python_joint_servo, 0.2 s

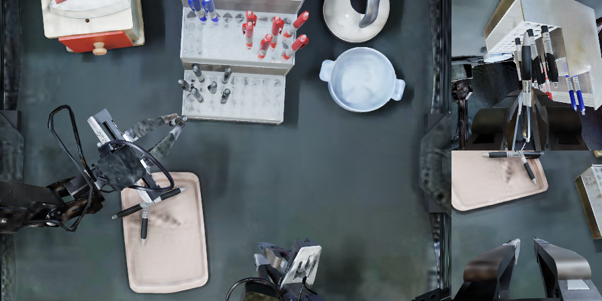R joints 39 14 19 -51 58 79, -153 -68 105, 42 52 -74, 91 -28 32, 15. L joints -16 -4 52 105 52 -126, 59 76 162, 57 -76 -31, 82 54 19, 7. Camera 1 1 852, 2 -1 -100, 1 -100 1
right.servo_j([0.674, 0.236, 0.339, -0.890, 1.018, 1.379])
right.gripper.move(0.015)
left.servo_j([-0.271, -0.062, 0.905, 1.841, 0.906, -2.199])
left.gripper.move(0.007)

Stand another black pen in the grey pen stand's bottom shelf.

left.servo_j([-0.304, 0.033, 0.871, 1.868, 1.056, -2.378])
left.gripper.move(0.000)
